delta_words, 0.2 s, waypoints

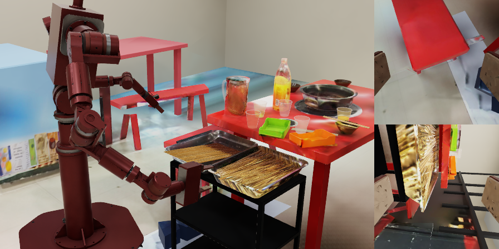R 77 732 1436, 69 13 71, 9 -99 9, 74. L -165 788 2434, 60 74 29, 39 4 -92, 74. Base. Camera 851, 0 34 94, 100 0 0

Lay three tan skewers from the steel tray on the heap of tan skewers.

done
